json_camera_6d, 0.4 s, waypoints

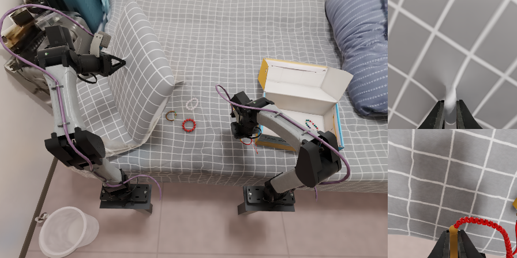R 203 29 899, -2 40 92, 98 -18 11, 6. L -259 -237 722, 67 -27 69, 73 40 -55, 9. Camera 924, 2 -46 -89
{"right": {"position": [0.203, 0.029, 0.899], "rotation": [-0.210, -0.898, 0.387, 0.977, -0.183, 0.105], "gripper": 0.006}, "left": {"position": [-0.259, -0.237, 0.722], "rotation": [0.130, -0.876, -0.465, 0.730, 0.402, -0.552], "gripper": 0.009}}

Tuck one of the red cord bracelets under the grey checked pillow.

{"right": {"position": [0.203, 0.029, 0.899], "rotation": [-0.210, -0.898, 0.387, 0.977, -0.183, 0.105], "gripper": 0.000}, "left": {"position": [-0.255, -0.243, 0.713], "rotation": [0.142, -0.844, -0.518, 0.712, 0.450, -0.538], "gripper": 0.000}}
